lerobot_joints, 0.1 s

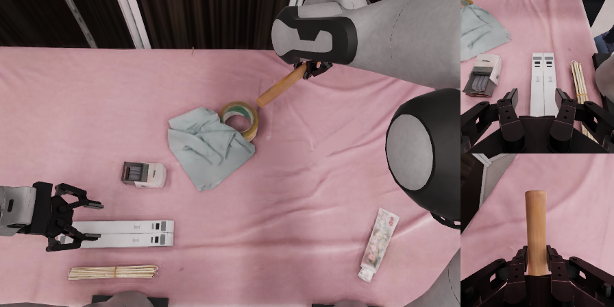R joints 6 28 4 -109 -3 137 14, 625 -146 105, 1 0 -100, -74 -67 0, 26. L joints -4 -19 55 -169 -19 128 103, 213 327 104, 6 -65 -76, -100 -6 -2, 55. Camera 88 31 871, 36 0 -93, 4 -100 1
{"right_j1.pos": 5.8, "right_j2.pos": 28.1, "right_j3.pos": 4.2, "right_j4.pos": -108.8, "right_j5.pos": -3.2, "right_j6.pos": 137.3, "right_j7.pos": 14.3, "right_grip.pos": 30, "left_j1.pos": -3.5, "left_j2.pos": -18.6, "left_j3.pos": 54.6, "left_j4.pos": -169.3, "left_j5.pos": -18.7, "left_j6.pos": 128.3, "left_j7.pos": 103.1, "left_grip.pos": 65}

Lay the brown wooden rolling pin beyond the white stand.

{"right_j1.pos": 9.9, "right_j2.pos": 21.3, "right_j3.pos": 4.3, "right_j4.pos": -117.6, "right_j5.pos": -2.2, "right_j6.pos": 139.0, "right_j7.pos": 25.0, "right_grip.pos": 0, "left_j1.pos": -1.6, "left_j2.pos": -24.3, "left_j3.pos": 47.7, "left_j4.pos": -164.3, "left_j5.pos": -15.8, "left_j6.pos": 120.5, "left_j7.pos": 92.7, "left_grip.pos": 64}
